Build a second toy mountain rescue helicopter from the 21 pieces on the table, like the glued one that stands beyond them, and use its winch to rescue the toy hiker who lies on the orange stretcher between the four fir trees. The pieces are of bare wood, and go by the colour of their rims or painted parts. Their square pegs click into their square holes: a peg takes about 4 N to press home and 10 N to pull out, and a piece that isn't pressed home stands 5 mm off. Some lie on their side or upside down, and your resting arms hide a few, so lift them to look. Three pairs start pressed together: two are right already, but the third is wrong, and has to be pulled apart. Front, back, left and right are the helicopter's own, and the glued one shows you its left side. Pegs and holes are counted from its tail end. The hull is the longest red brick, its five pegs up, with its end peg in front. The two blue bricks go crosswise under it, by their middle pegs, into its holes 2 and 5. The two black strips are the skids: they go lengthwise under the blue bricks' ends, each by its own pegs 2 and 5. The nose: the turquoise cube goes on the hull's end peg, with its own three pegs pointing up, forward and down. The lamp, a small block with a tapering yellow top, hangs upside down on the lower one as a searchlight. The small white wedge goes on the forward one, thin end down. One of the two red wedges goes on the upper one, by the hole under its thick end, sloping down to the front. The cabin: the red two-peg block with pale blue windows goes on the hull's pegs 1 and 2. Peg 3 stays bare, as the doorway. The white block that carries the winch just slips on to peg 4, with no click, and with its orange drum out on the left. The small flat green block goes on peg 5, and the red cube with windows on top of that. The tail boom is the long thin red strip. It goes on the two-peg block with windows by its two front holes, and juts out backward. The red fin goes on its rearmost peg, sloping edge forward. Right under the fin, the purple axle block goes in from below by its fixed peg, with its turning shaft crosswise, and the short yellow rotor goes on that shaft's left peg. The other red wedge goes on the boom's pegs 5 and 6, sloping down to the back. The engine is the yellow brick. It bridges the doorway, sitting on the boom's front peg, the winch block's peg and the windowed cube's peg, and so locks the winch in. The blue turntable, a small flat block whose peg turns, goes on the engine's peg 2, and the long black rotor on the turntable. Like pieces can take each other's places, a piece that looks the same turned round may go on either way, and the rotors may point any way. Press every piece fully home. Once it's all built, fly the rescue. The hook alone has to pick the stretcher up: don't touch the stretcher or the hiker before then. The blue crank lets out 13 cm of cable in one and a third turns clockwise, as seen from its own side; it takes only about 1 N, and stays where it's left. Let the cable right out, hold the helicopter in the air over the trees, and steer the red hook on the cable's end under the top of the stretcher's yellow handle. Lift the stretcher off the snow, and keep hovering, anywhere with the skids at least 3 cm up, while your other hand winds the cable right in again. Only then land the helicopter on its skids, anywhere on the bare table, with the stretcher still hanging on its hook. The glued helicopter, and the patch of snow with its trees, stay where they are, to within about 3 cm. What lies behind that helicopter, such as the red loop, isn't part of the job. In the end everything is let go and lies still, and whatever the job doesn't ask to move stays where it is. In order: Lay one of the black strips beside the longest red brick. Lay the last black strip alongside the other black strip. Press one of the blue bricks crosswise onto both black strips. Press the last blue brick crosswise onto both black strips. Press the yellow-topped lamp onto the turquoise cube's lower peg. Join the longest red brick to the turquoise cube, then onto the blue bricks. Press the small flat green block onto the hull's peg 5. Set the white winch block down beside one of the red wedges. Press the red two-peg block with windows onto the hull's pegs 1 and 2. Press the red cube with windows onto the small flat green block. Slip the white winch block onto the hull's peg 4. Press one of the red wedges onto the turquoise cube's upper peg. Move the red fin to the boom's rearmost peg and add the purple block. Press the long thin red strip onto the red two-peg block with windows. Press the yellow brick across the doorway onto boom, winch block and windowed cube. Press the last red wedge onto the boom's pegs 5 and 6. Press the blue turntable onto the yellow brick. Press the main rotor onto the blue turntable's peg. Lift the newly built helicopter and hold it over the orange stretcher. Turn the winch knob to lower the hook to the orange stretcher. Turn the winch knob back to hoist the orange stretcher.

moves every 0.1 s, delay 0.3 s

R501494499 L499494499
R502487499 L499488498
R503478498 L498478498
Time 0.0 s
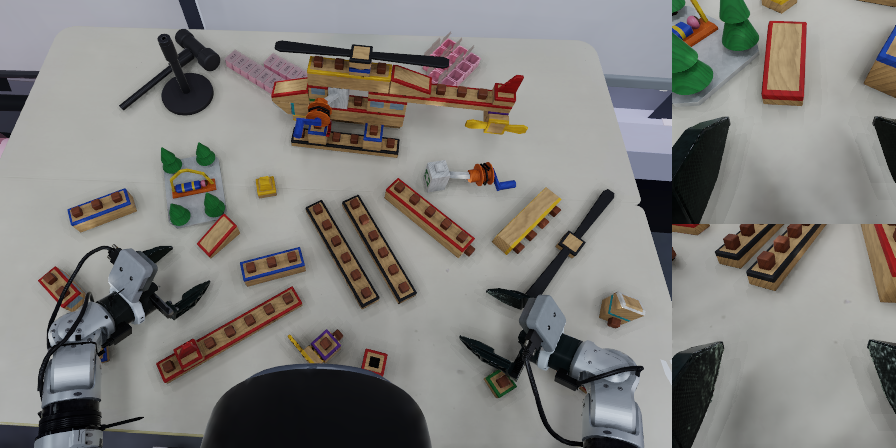C565 R553667291425540552559507581082e571636225 L447668311559544568575500434082e433640235

R503473499 L497472498
R503470499 L497469498
R504469499 L497469497
R509467499501506501500 L492467495502495499500
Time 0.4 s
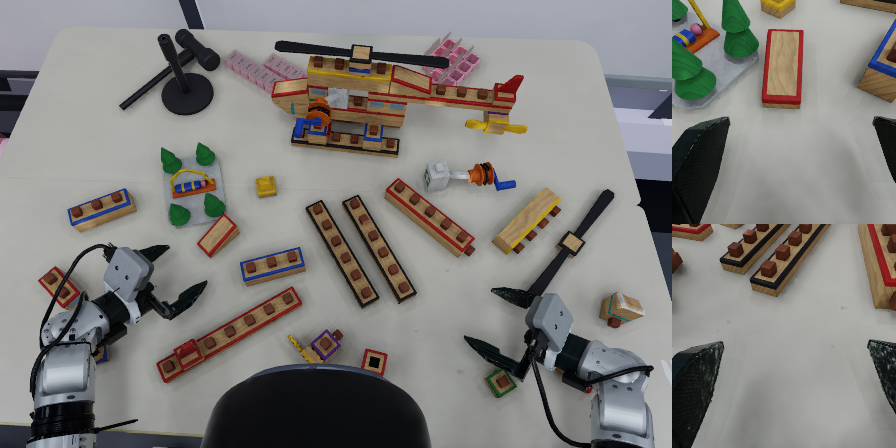C565 R554663290425541552559507581082e572634224 L447664310559545567575501434082e432638234

R515464499502511501500 L486465493502491498500
R520464500503516501500 L478465492504485498500
R524465501504519500500 L473465491505482498500
R526468502504521500500 L471467490506479499500
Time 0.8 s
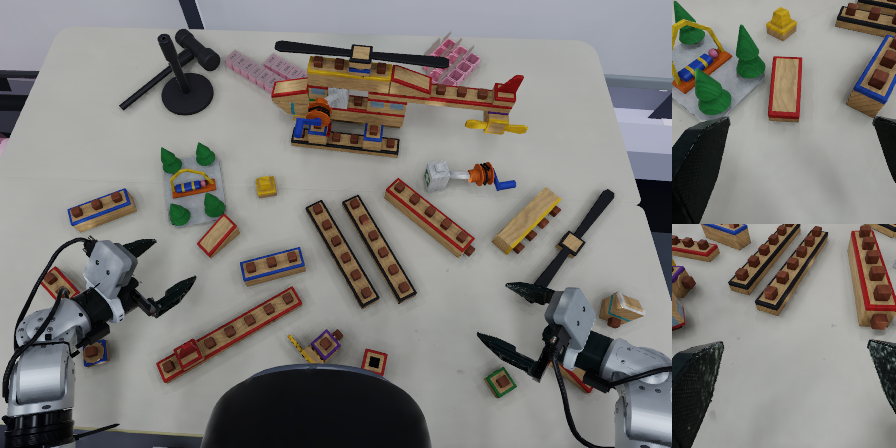C565 R557653289426541554562507579082e575630221 L445654308557544569577501436082e429635231

R526469501504522500500 L470468490506479499500
R527470501504523500500 L470469489506479499500
R527470500504523500500 L469470488505478499500
R528472499504522500500 L469471487505478498500
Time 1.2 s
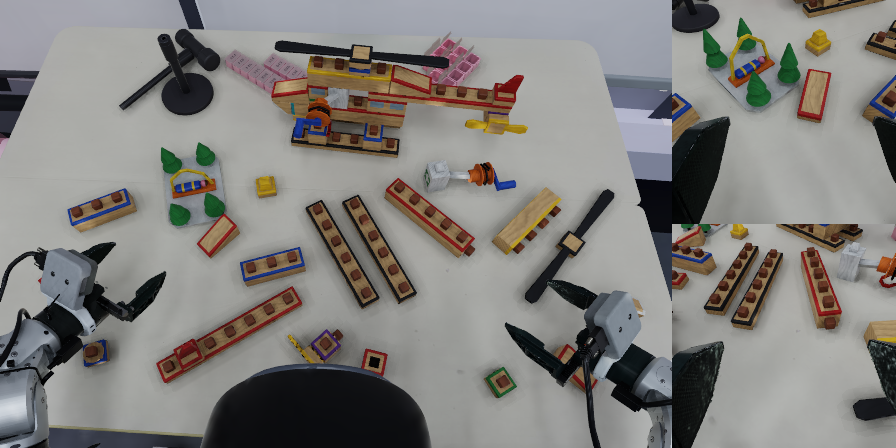C565 R565643289440539570577505563082e574626214 L436644305542540581589502454082e429633225

R528473498503522500500 L469472486504478498500
R528478498503523500500 L469474486504478498500
R528482498503523500500 L469475485504479499500
R528486497502523500500 L469475485504479499500
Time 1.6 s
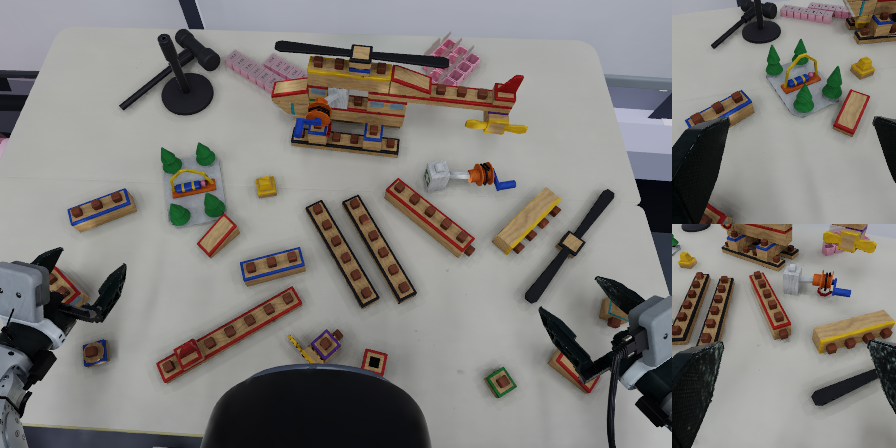C565 R574633289461535585591502541082e573624210 L426634301520534592597503478082e430634221

R528487497502522500500 L469475485504479499500
R519492497501515500500 L480484490502486498500
R520493497501515500500 L483487491501488499500
R521493497501517500500 L483488491501488499500
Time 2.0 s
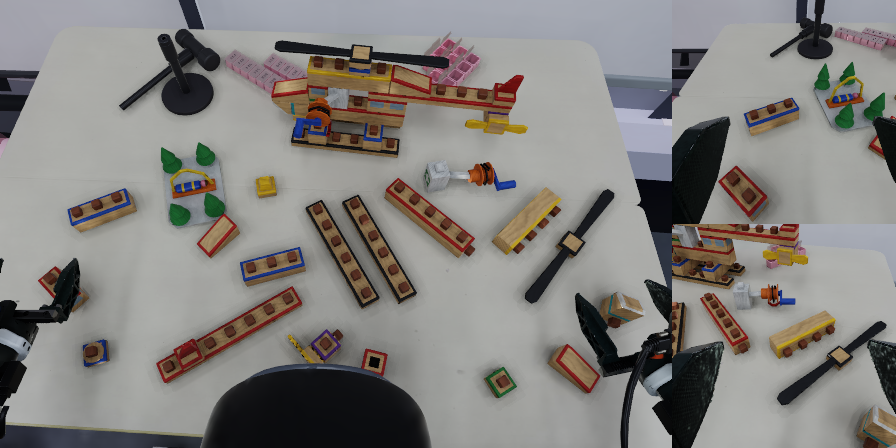C565 R583627288485532594599501515082e572625208 L415625297496529596600502503082e431634221

R518494497501514500500 L486490493501490499500
R516495497501513500500 L492496495500495499500
R517496497501513500500 L497500498e498493491
R516495497501513500500 Le498493489
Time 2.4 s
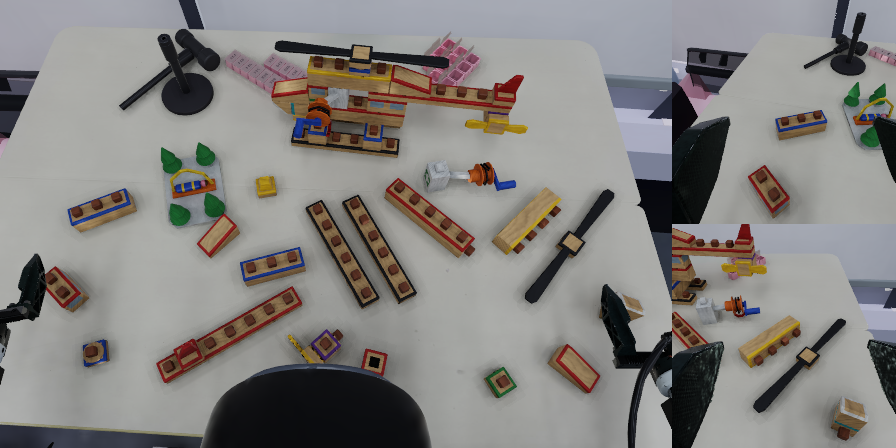C565 R589624288503530595600501497082e571626209 L409620294482526595598501519082e430634224

R514497497500510501500
R512497497500508500500
R511498498500508500500
R512498497500509500500 L500502499
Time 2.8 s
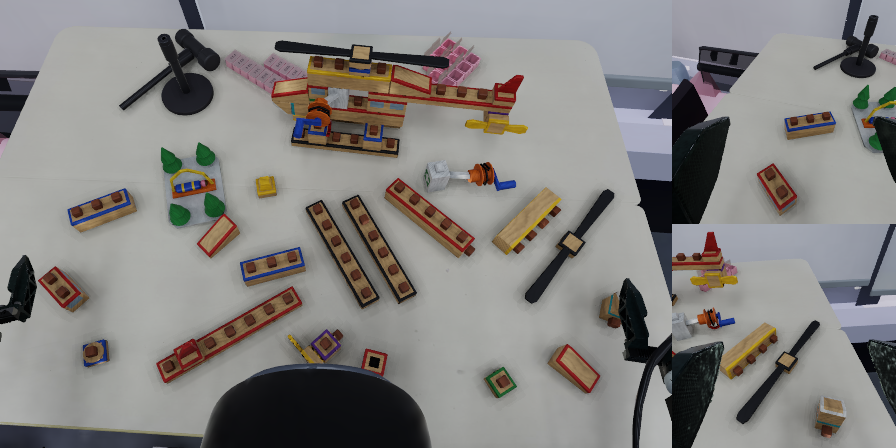C565 R594622288516528595599501483082e571627210 L407619293479526594598501522082e429633223

R511498498500508500500
R510498498500507500500 Le499495493
R507498498499504500500 Le499496494
R504500498
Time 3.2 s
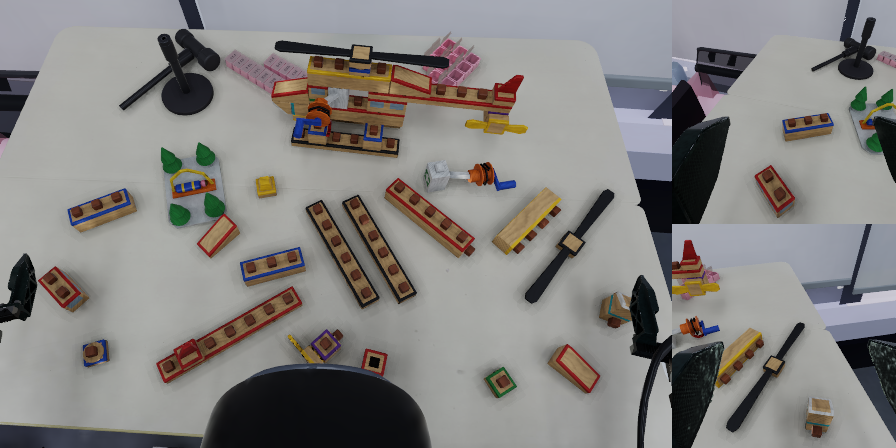C565 R597621287524527593597501475082e572627211 L408619294479526594598500521082e429633223

R503501498
R504502498
R504501498
R504501498
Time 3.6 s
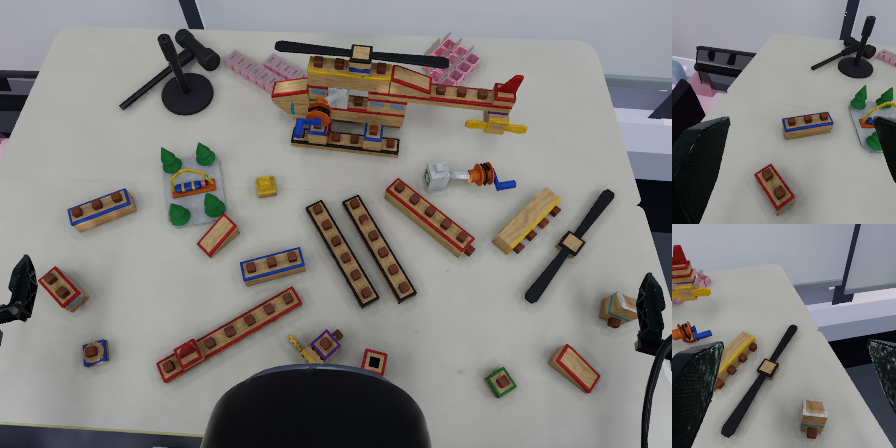C565 R598620287527527592596501471082e572627212 L408619294479526594598500521082e429632221

R503501499
hold
hold
hold
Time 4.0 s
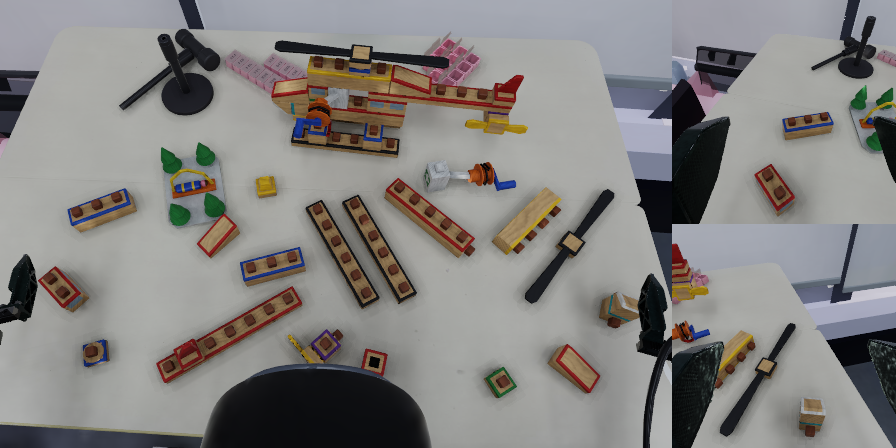C565 R599620287528527592596501471082e572627212 L408619294479526594598500521082e429632222

R487505507499497500460
R474508513498494500460
R463511519497491500468
R460512520497490500488
R459513521497489500500
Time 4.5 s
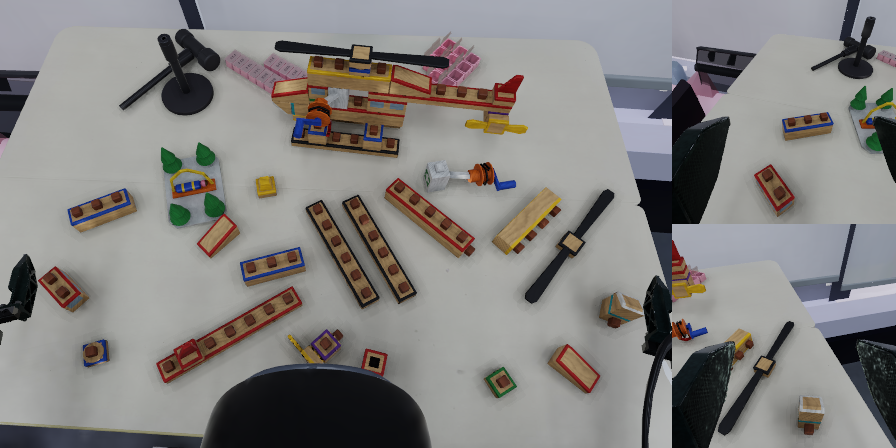C565 R598621288528528592596501471059e573627212 L408619294479526594598500521082e429632221

R471509513497492500500
R471508514497493500500
R468508516498492500500
R460511520498490500500
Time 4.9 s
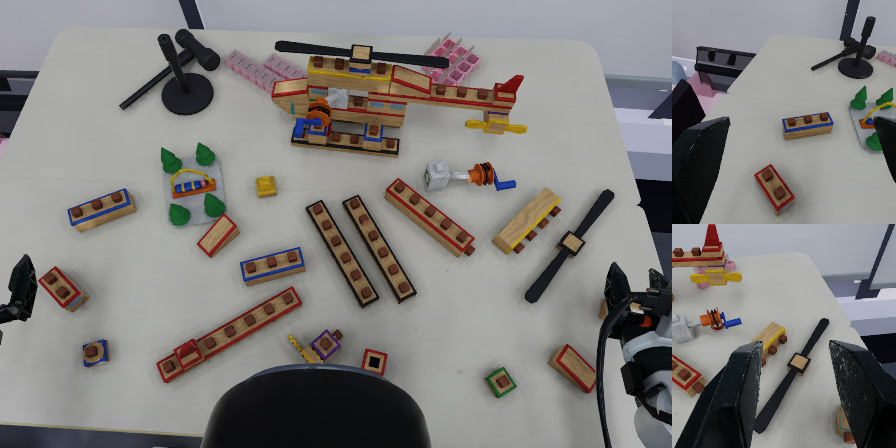C565 R586625294518532593598499481038e574629216 L408619294479526594598500521082e429632221

R472508513498493500500
R472508513498493500500
R468509515498492500500
R461510520498490500500
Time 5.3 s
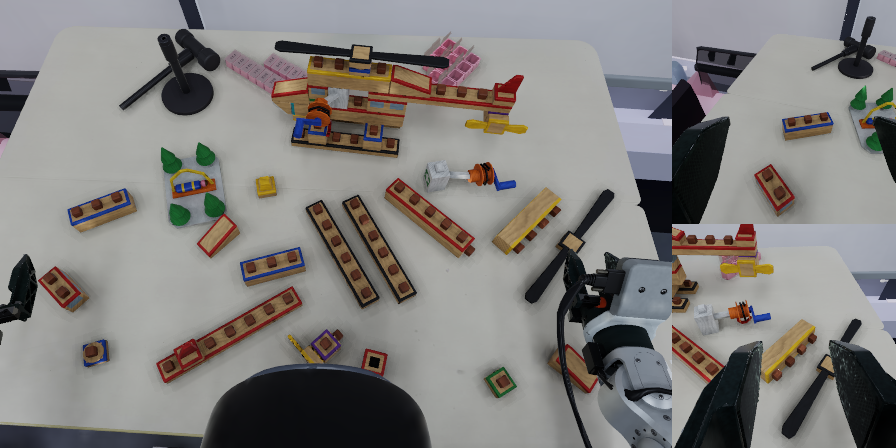C565 R576627300511535593599498489038e575630221 L408619294479526594598500521082e429632221

R472508513498492501500
R472510512497493501500
R470511514497493501500
R462513519497491500500
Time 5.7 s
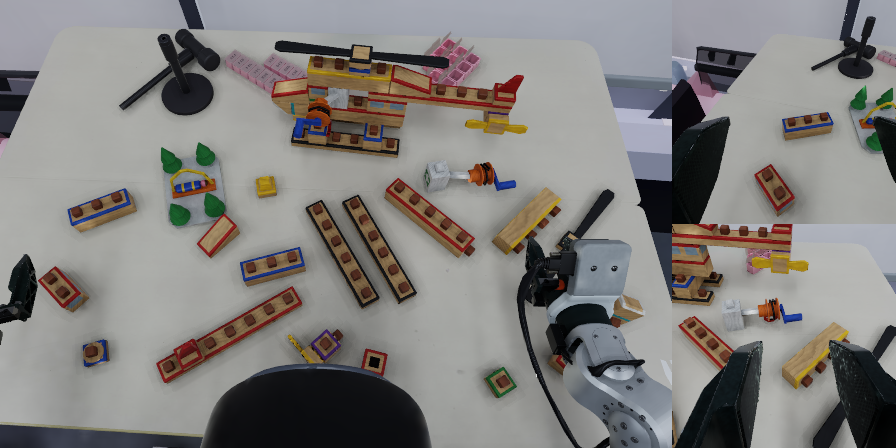C565 R566630306503537593600497498038e576630228 L408619294479526594598500521082e429632221

R474511512498493500500
R476513512498494500500
R473514514498493500500
R464516519498491501500
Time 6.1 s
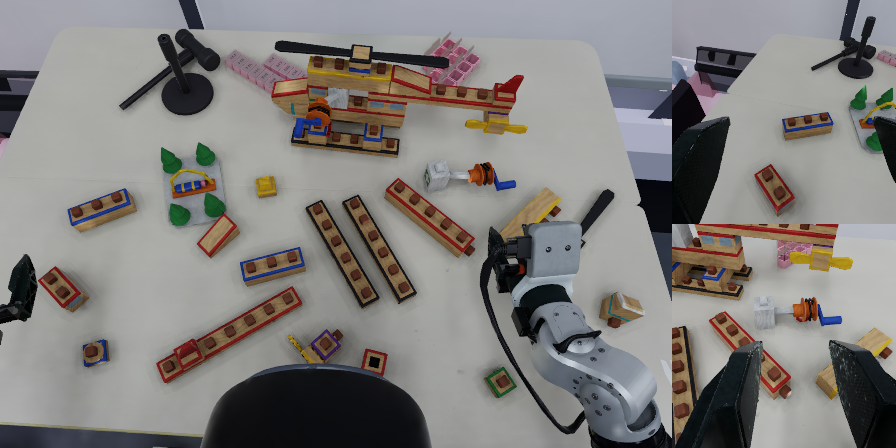C565 R556634311494540591600498508038e576631235 L408619294479526594598500521082e429632221

R476512512498494500500
R476513512498494500500
R472514515499493500500
R464516519499492500500
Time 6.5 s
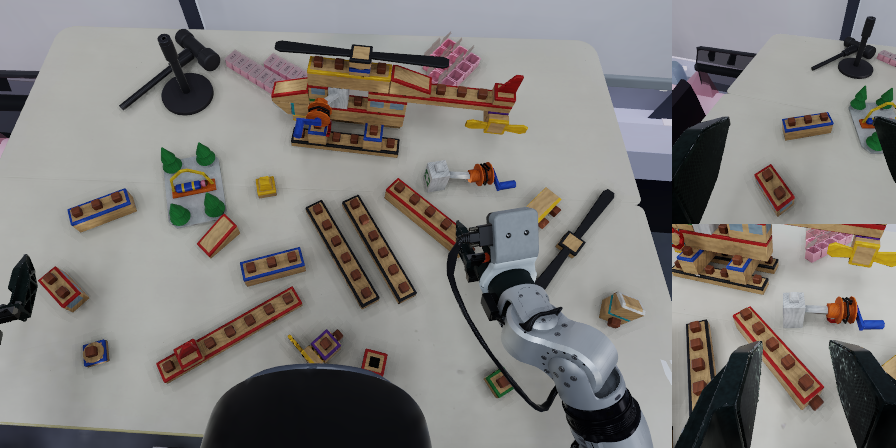C565 R547639316486543589599499516038e574633242 L408619294479526594598500521082e429632221

R475511512499494499500
R475511512499494499500
R471511515499492500500
R463514520500491500500
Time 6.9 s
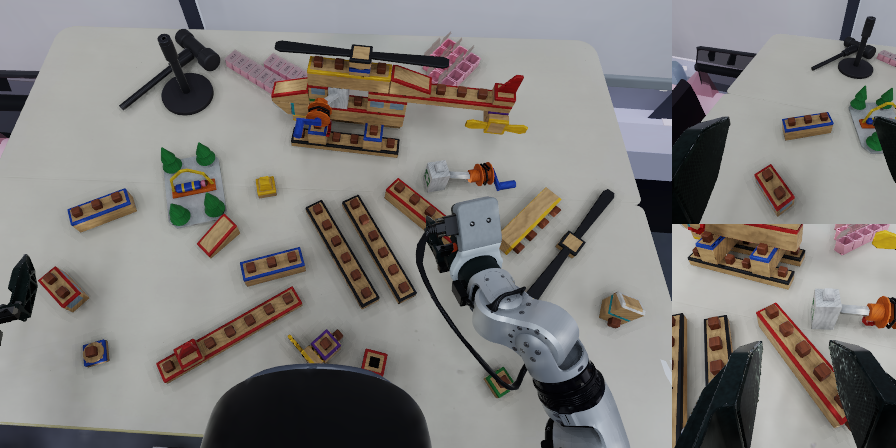C565 R538645320480546587597499523038e570635248 L408619294479526594598500521082e429632221

R475509513500493500500
R474509513500493500500
R472508514500493500500
R468508517501492500500
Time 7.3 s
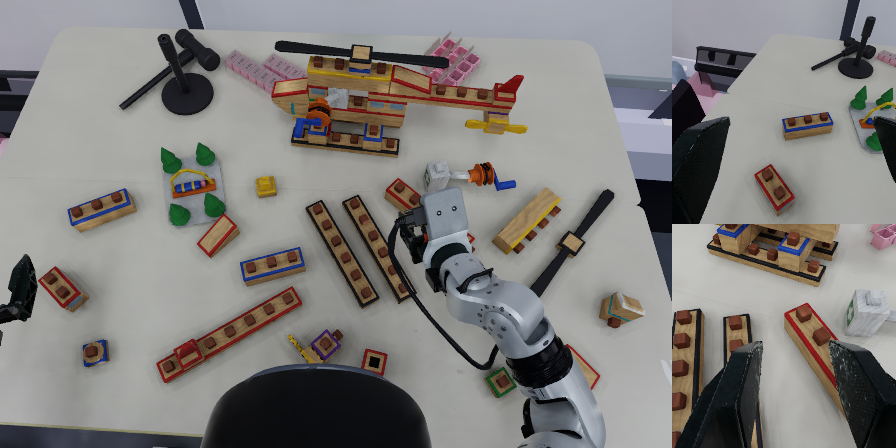C565 R530651325474549583595500530038e566637254 L408619294479526594598500521082e429632221

R473507514501493500500
R477504512501494500500
R479501510501495500500
R481499509502495500500
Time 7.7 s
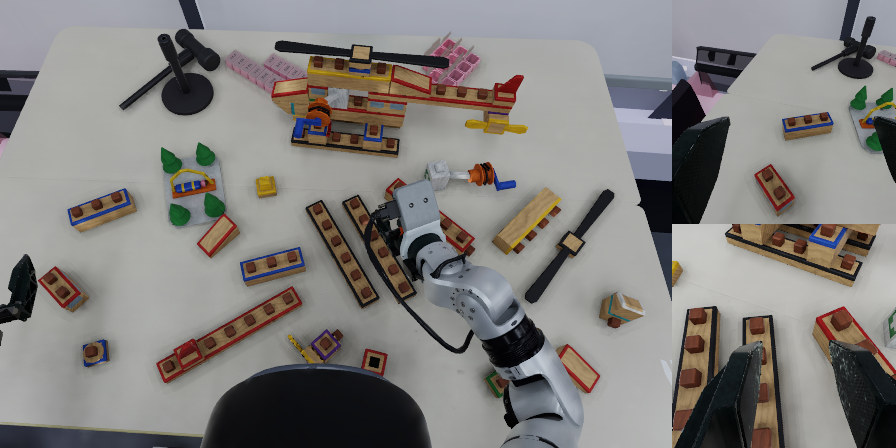C565 R522656329468552580593501536038e561637259 L408619294479526594598500521082e429632221

R483497508502496501500
R485495508503496501500
R485493507503496501500
R485493507503496501500
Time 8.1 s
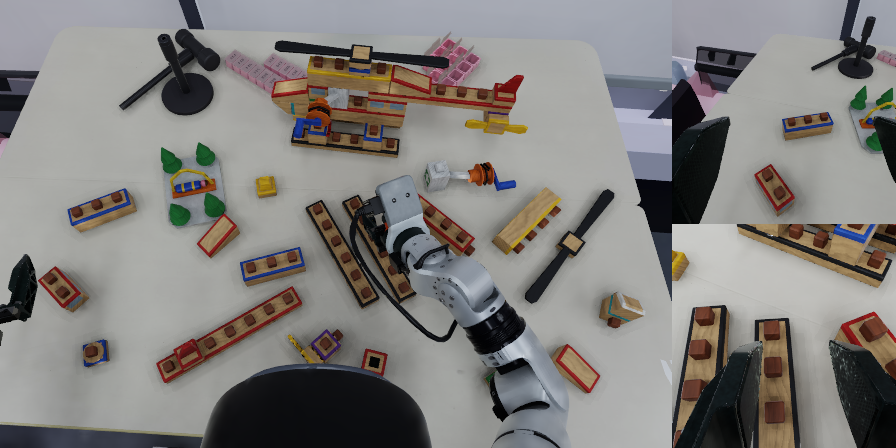C565 R517660332466554577592501540038e558637262 L408619294479526594598500521082e429632221

R484493507503496501500
R486492506503496501500
R488490505503497501500
R490489504503498501500
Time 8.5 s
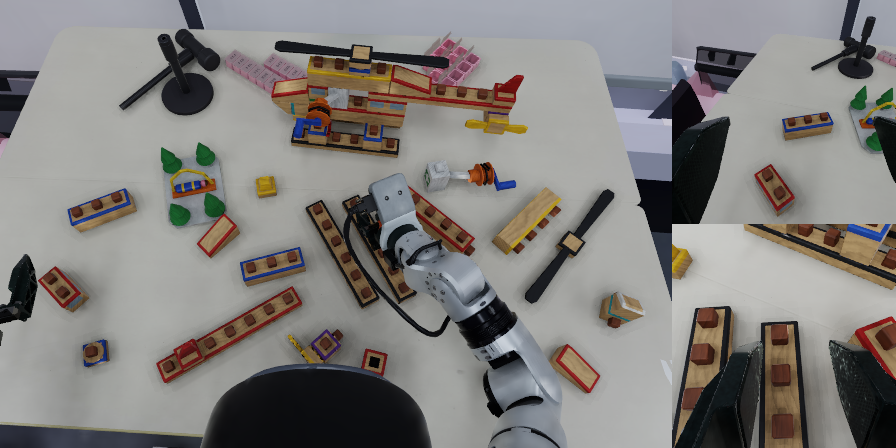C565 R515662333464554576591501542038e556637264 L408619294479526594598500521082e429632221

R490488504504498502500
R491488503504498501500
R491488504504498501500
R493491502503498501500
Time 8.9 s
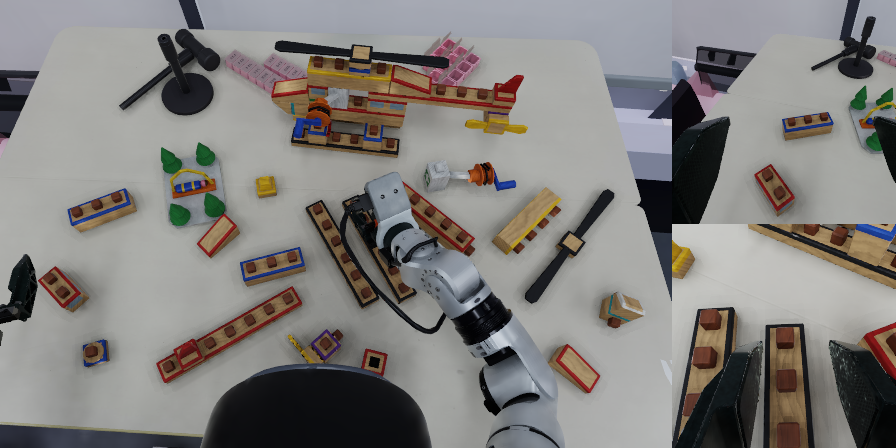C565 R514663334463555575590501543038e555637264 L408619294479526594598500521082e429632221

R495494501
R497496500
R498498500
R499498500
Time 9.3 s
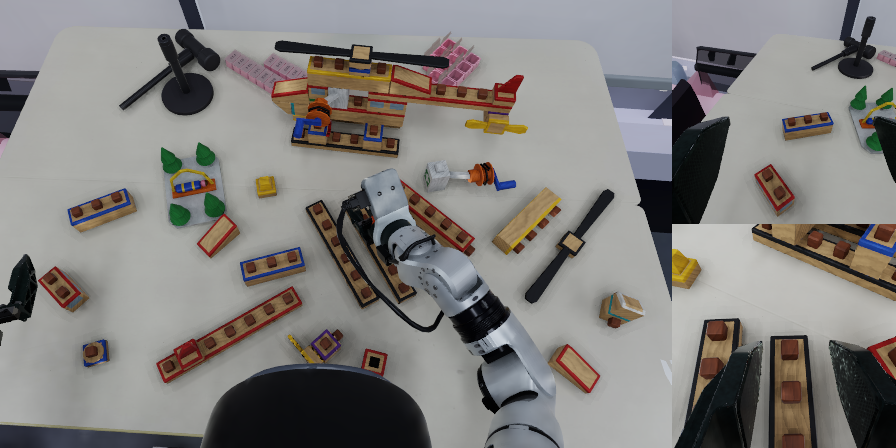C565 R513660335462553576590501544038e555637265 L408619294479526594598500521082e429632221

hold
hold
hold
hold
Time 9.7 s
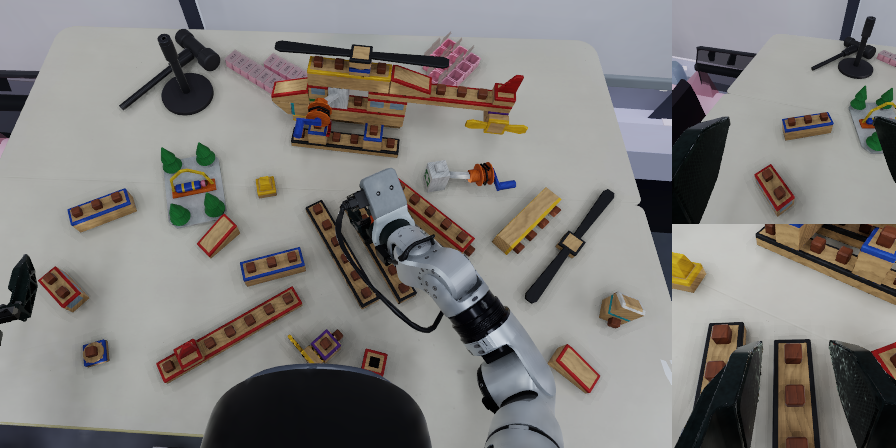C565 R512660335462552576590501544038e555637265 L408619294479526594598500521082e429632221

R499509503
R499517505
R500517505
R501516503
R500516502
R500513501
R501512501
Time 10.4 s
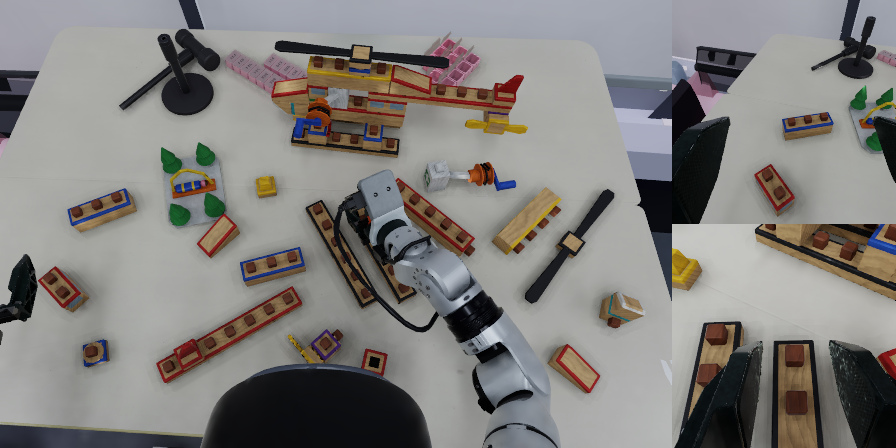C565 R511663336461551577589501545038e553637265 L408619294479526594598500521082e429632221

R500512500
R500514500
R500511500
R501510500
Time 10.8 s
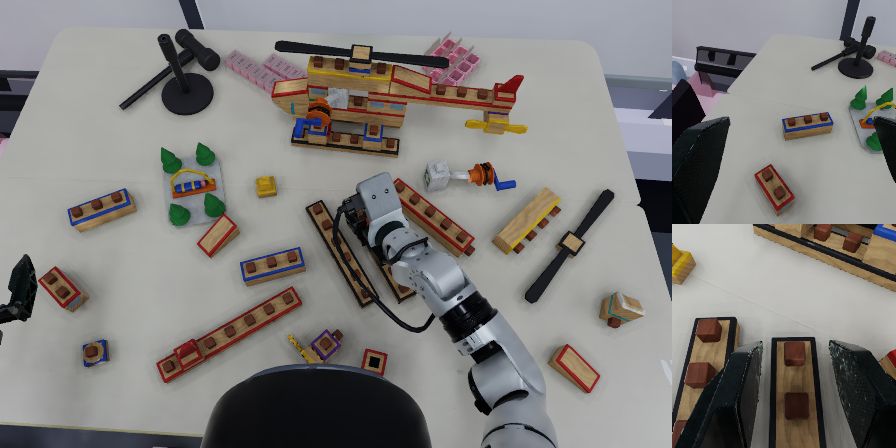C565 R511666337461551577589501545038e552638265 L408619294479526594598500521082e429632221

R500511500
R500510500
R501509500
R501507499
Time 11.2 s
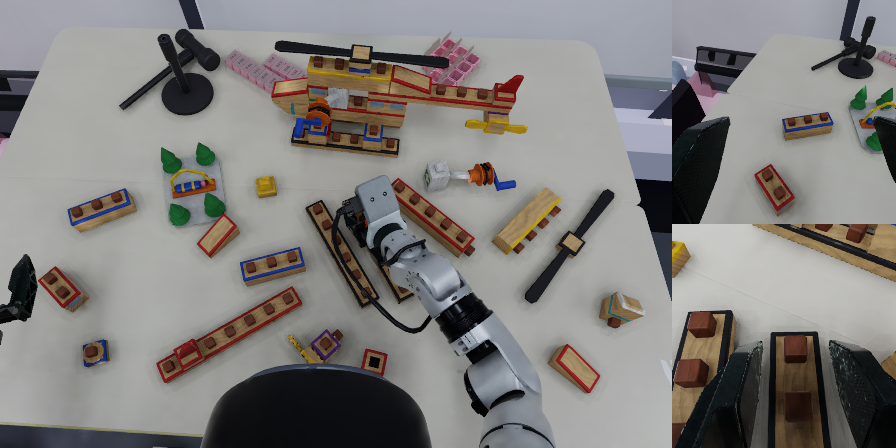C565 R511669337461551577590501545038e551638265 L408619294479526594598500521082e429632221

R500506499
R500504499
R500505498499499499462
R500504498499499500462
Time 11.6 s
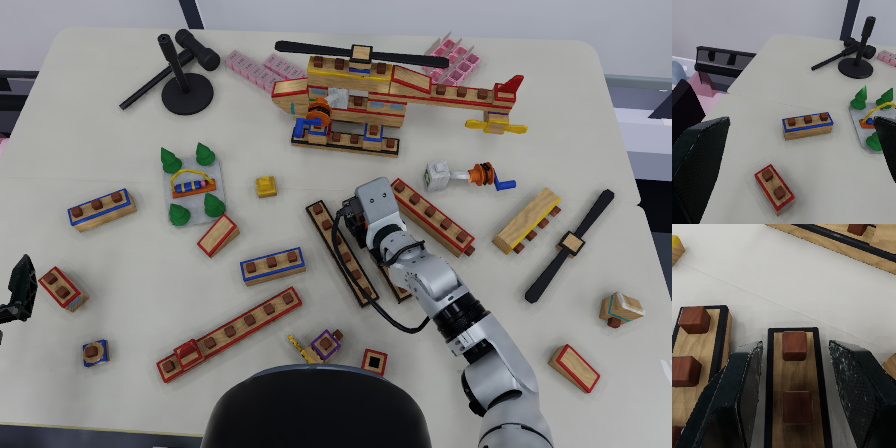C565 R511670338461551577590501544038e551639265 L408619294479526594598500521082e429632221

R501504498499500499476
R501504499499500499487
R501504499499500499487
R501504498499500499487
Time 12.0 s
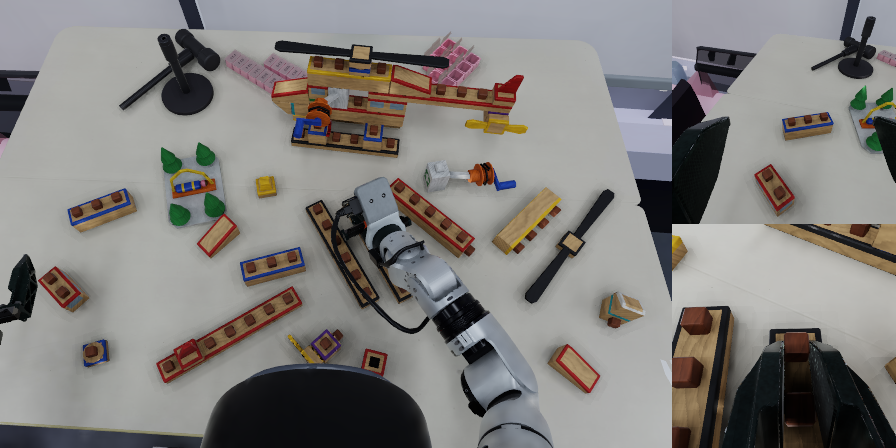C565 R510670338461551577589501545013e551639265 L408619294479526594598500521082e429632221

R501504498
R501503498
R501503498
R501504498
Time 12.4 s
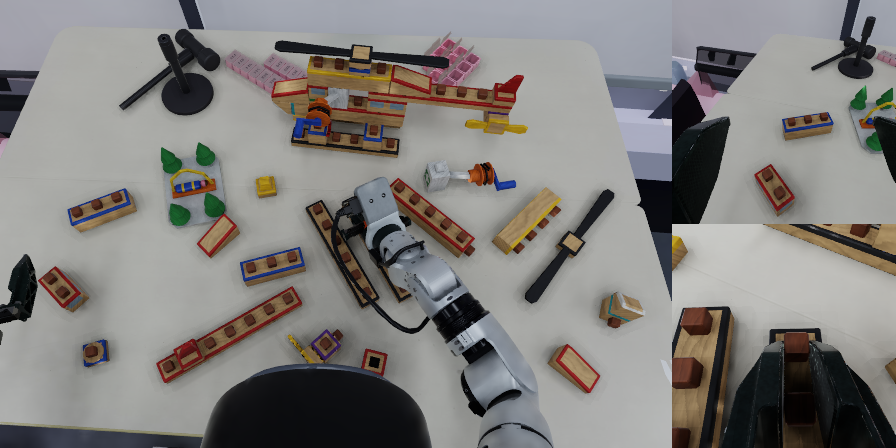C565 R510670338461551577589501545013e551639265 L408619294479526594598500521082e429632221

R501504498
R501503498
R501503498
R501503498
R501503498
R501503499
R501503499
R501503499
R501502499
R501502499
R501496499
R501489499
R502480495500495501490
R503472492500490502490
R501469489503483504490
R497469487504479506490
R498474486504478506490
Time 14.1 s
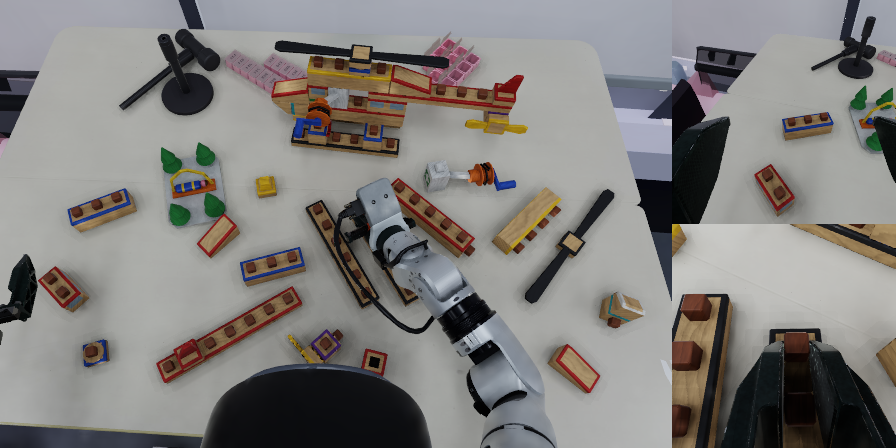C565 R513670336461555574588499547013e553638265 L408619294479526594598500521082e429632221

R498478485504477505490
R498484485505477505490
R499489485505477505490
R499491493505485504490
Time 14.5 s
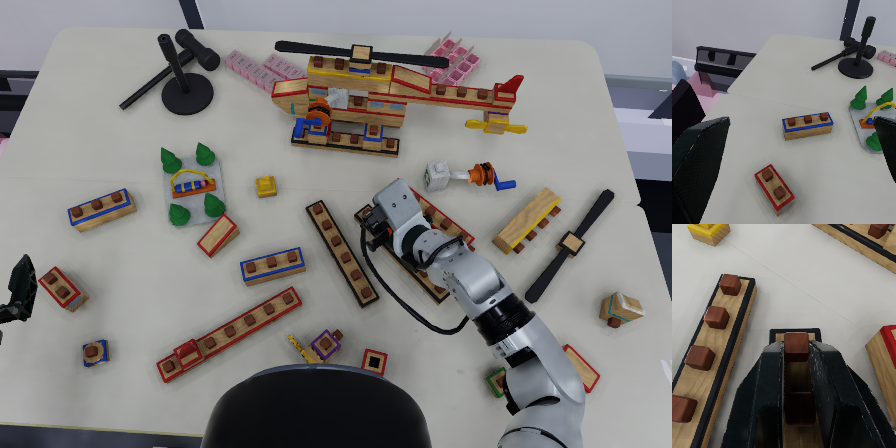C565 R515665330444555562575502566013e562634263 L408619294479526594598500521082e429632221

R501493496505488504490
R501494496505489504490
R503496496505489503490
R502494498505491502490
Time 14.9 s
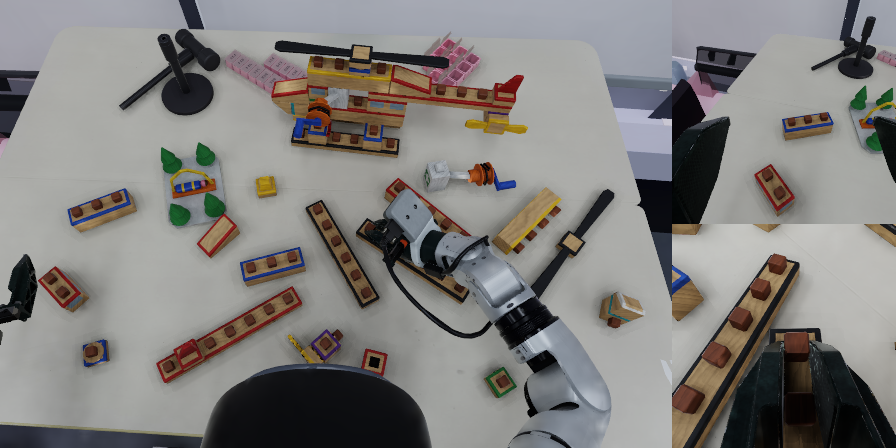C565 R515665323430552548559505581013e566631261 L408619294479526594598500521082e429632221

R501493499505492502490
R502493499505492503490
R502494499505492503490
R502495499505492502490
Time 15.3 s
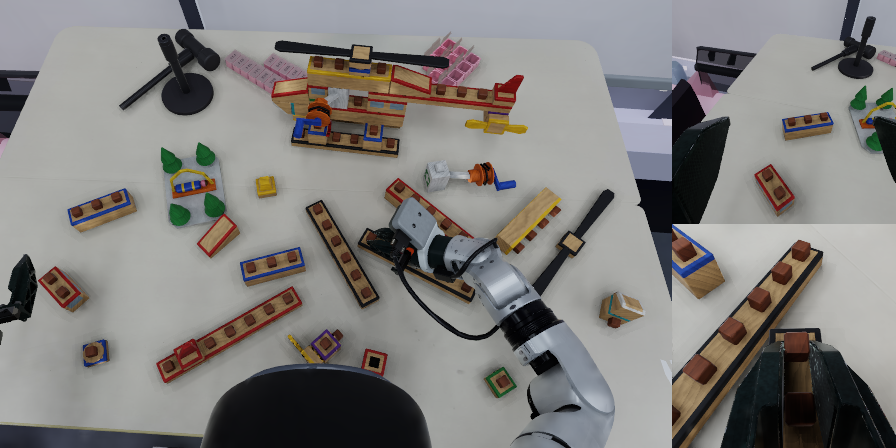C565 R516666320424551539549505587013e566631260 L408619294479526594598500521082e429632221

R501493501504494502490
R499491503504497502490
R498489505504499503490
R497488506505499503490
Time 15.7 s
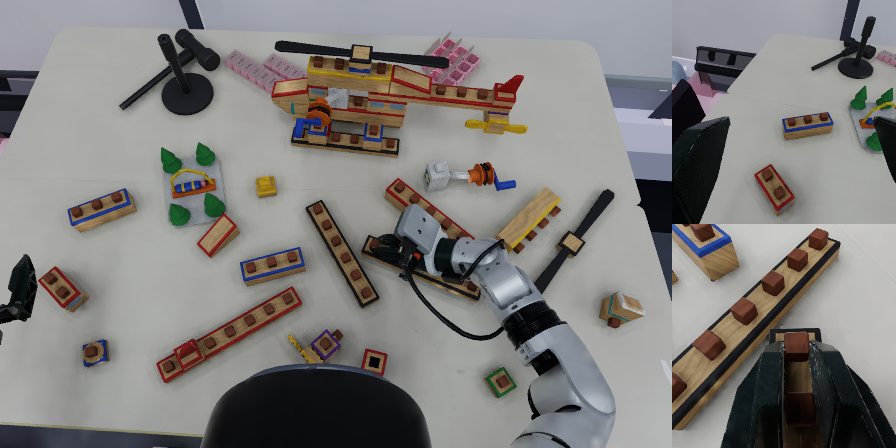C565 R517668318420551533541505591013e566631260 L408619294479526594598500521082e429632221

R497488506505499503490
R498489506504499502490
R498490505504500502490
R499493504
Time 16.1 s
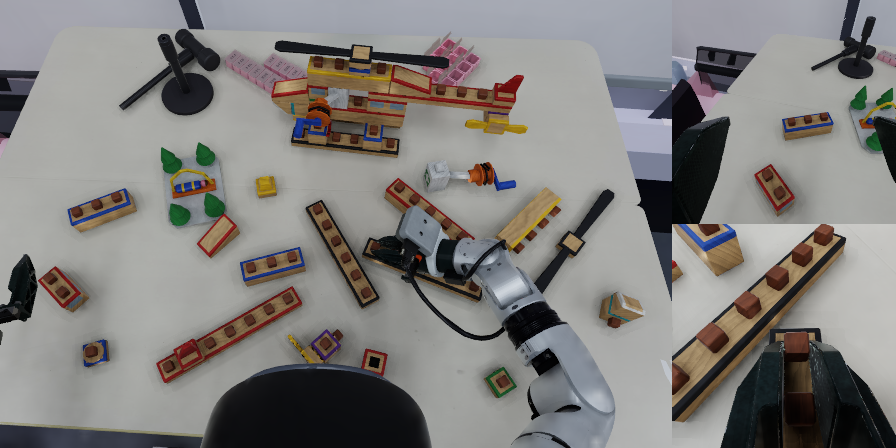C565 R518668317419550532539505592013e566631260 L408619294479526594598500521082e429632221

R499496502
hold
hold
hold
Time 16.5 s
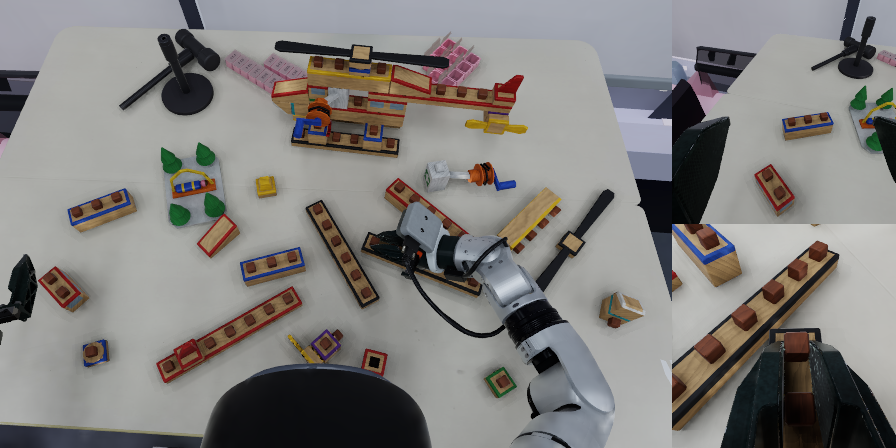C565 R517666319419548533539503592013e566631260 L408619294479526594598500521082e429632221

R500503500
R500506500
R500509500
R501512500
R501512499
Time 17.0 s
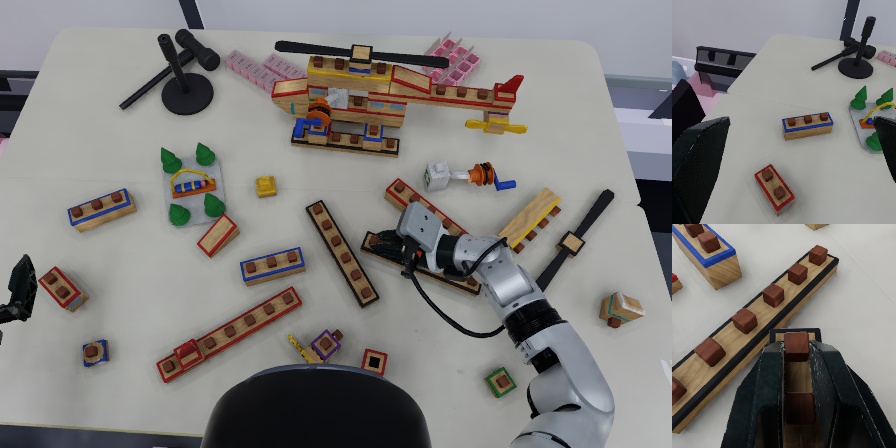C565 R517666319418547533539502592013e566631261 L408619294479526594598500521082e429632221

R501513499
R501510498
R500500500500500500490
R500500500
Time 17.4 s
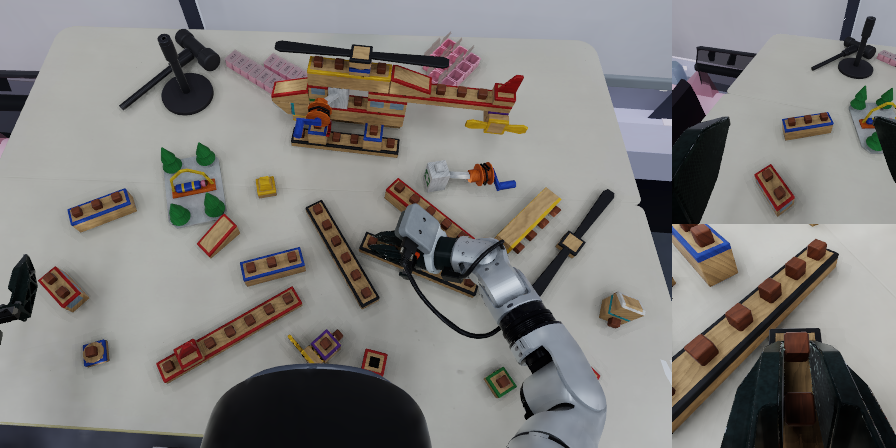C565 R517668320418546534539502592013e565633261 L408619294479526594598500521082e429632221

hold
hold
hold
hold
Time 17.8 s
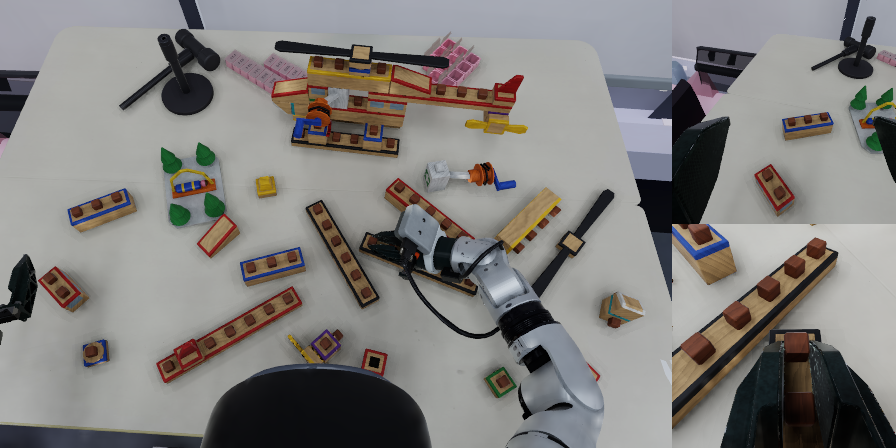C565 R516668320418546534539501592013e564633261 L408619294479526594598500521082e429632221

hold
hold
hold
hold
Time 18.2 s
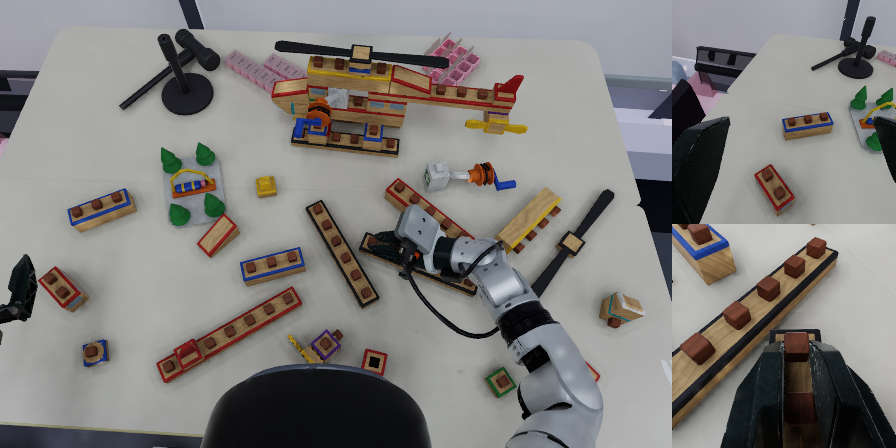C565 R516669320418546534539502592013e564633261 L408619293479526594598500521082e429632221

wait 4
R500500500500500500518
R500500500500500500518
R500500500500500500515
hold
hold
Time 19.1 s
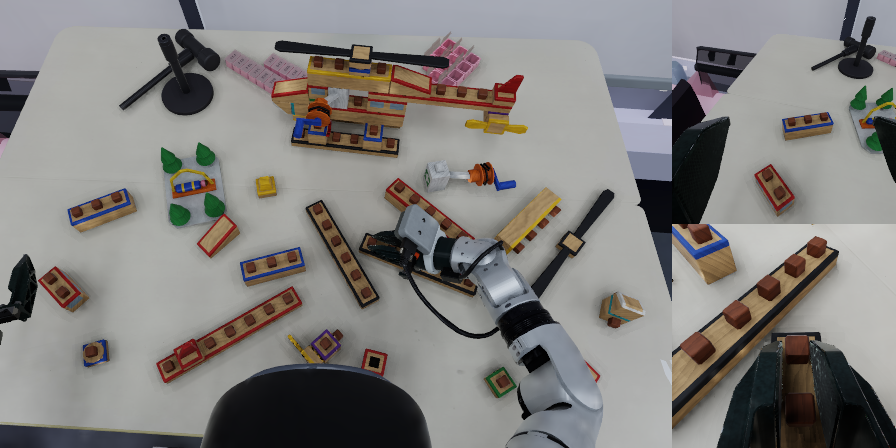C565 R517669320418546534539502592022e564633261 L408619293479526594598500521082e429632221

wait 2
R502494499
R503487499
R504478497500501500500
R505473495500503501500
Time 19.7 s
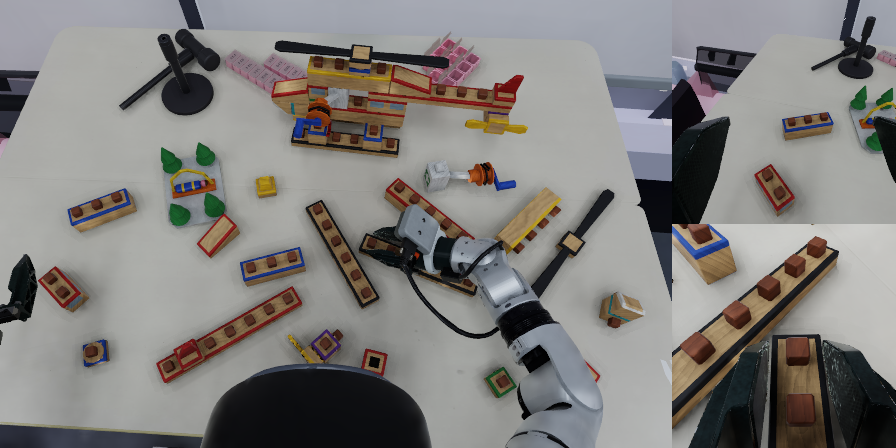C565 R517669320418546534539502592030e565633261 L408619293479526594598500521082e429632221

R500478491499510500525
R494486487498517500525
R489494485498521500514
R489498486499522499500
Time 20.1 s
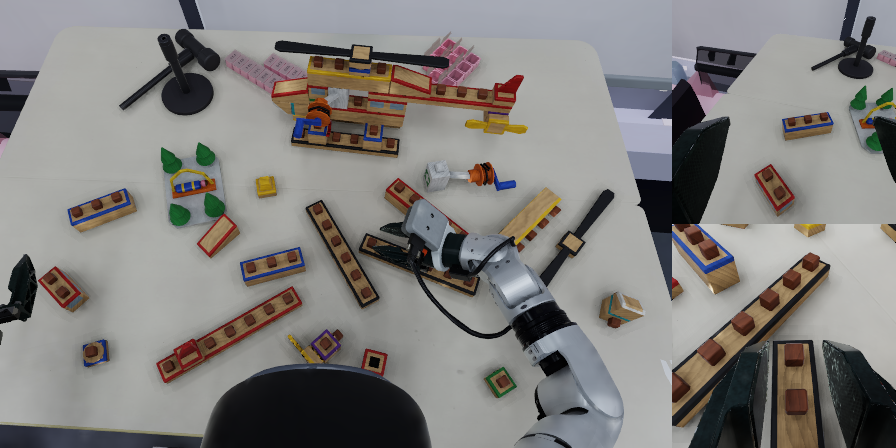C565 R519662319420547537542501591035e568630259 L408619293479526594598500521082e429632221

R490500487499523499500
R490501486499522499500
R494501490499515499500
R495501491499512498500
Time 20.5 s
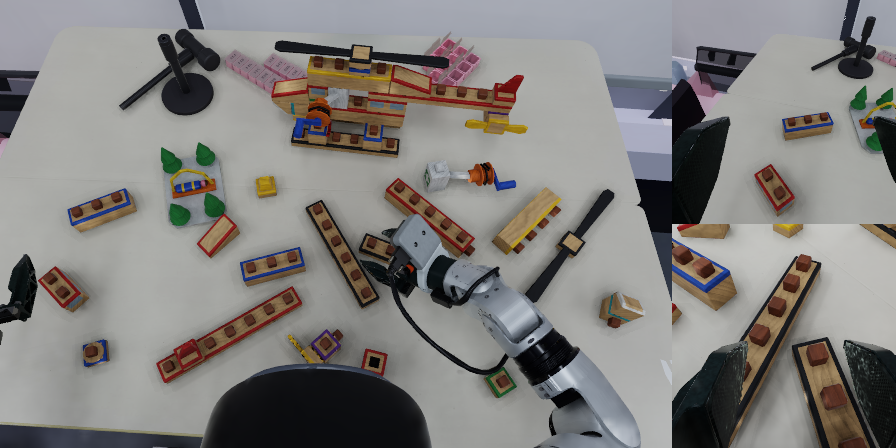C565 R516661314431549554563502578054e571632252 L408619293479526594598500521082e429632221

R497503492499512498500
R495504489499512499500
R497503491499509499500
R496503492499508499500
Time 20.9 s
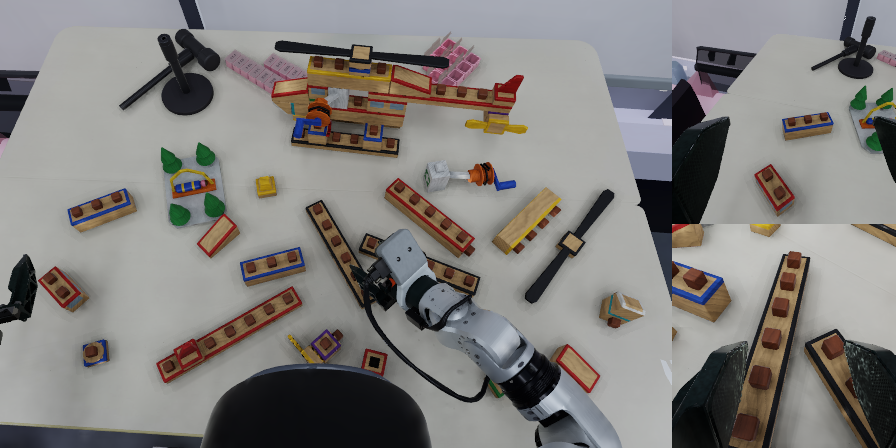C565 R513661311444550566577501564054e568637249 L408619293479526594598500521082e429632221

R496504491498509499500
R495505489498509499500
R496504490499507498500
R497503493499503499500
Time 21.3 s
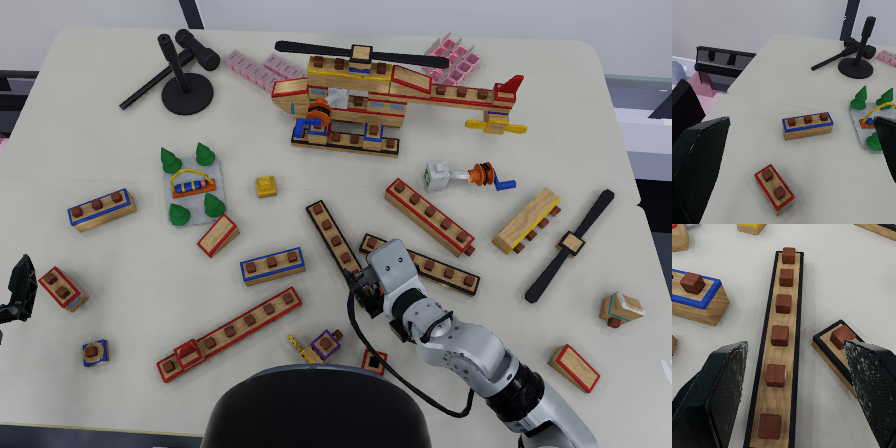C565 R512662310453550573584501554054e565641247 L408619293479526594598500521082e429632221

R498502495
R499502495
R499502495
R499502496
